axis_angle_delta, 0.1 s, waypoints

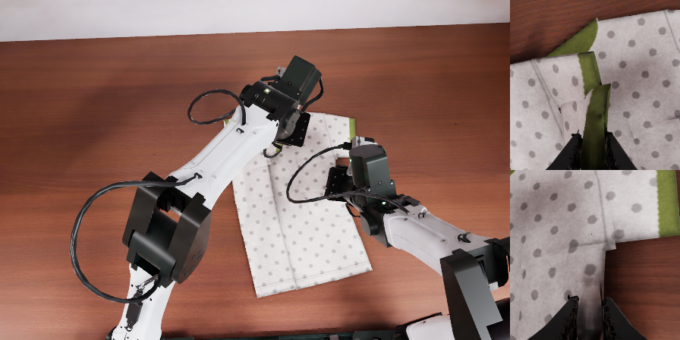R 351 -149 38, 62 21 -76, -5 -95 -30, 12. L 429 -36 100, 34 -12 -93, -31 -95 1, 11. Camera 22 24 895, 37 0 -93, -3 -100 -1

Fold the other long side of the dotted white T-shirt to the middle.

right position: 0.0 0.0 0.0; gripper: 0.0
left position: -0.5 -0.8 -3.6; rotation: 0.66 0.69 0.30 2.3; gripper: 0.0
